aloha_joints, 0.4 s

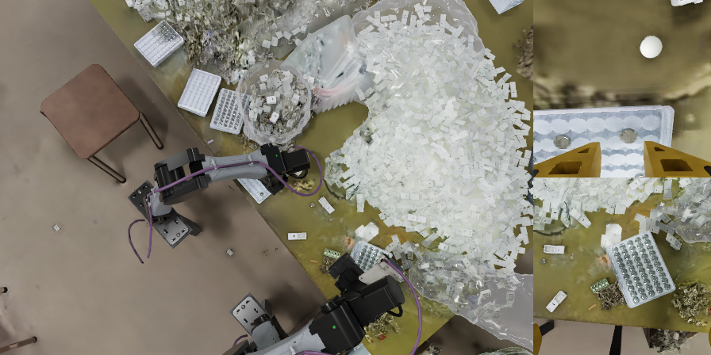R joints -13 76 99 -83 -7 -11, 276 -272 321, 51 1 -86, 1 -100 -1, 93. L joints -27 112 75 -53 0 -23, 313 74 31, 1 1 -100, -7 -100 -1, 20. Camera 136 -95 1357, 13 14 -98, 73 -69 0
[-0.466, 1.948, 1.305, -0.925, -0.009, -0.396, 0.22, -0.221, 1.331, 1.722, -1.441, -0.123, -0.195, 1.00]

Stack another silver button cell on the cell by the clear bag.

[-0.481, 1.926, 1.298, -0.891, -0.004, -0.402, 0.21, -0.221, 1.331, 1.722, -1.441, -0.123, -0.195, 1.00]
